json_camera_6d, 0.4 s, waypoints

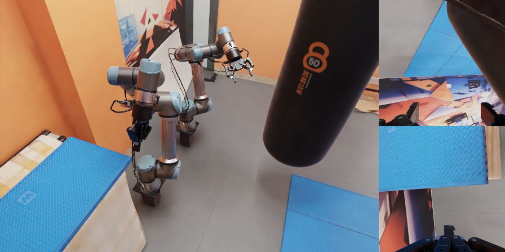R -195 82 924, -19 97 16, 40 -7 91, 0. L 289 -250 1318, 33 91 -26, 93 -36 -10, 88. Camera 1570, 0 -75 -67
{"right": {"position": [-0.195, 0.082, 0.924], "rotation": [-0.898, -0.234, 0.372, 0.398, -0.073, 0.915], "gripper": 0.000}, "left": {"position": [0.289, -0.250, 1.318], "rotation": [0.184, 0.209, 0.960, 0.927, -0.361, -0.100], "gripper": 0.088}}

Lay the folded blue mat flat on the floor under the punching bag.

{"right": {"position": [-0.246, 0.058, 0.879], "rotation": [-0.884, -0.310, 0.349, 0.360, 0.024, 0.933], "gripper": 0.000}, "left": {"position": [0.255, -0.258, 1.256], "rotation": [0.376, 0.270, 0.886, 0.895, -0.355, -0.271], "gripper": 0.088}}
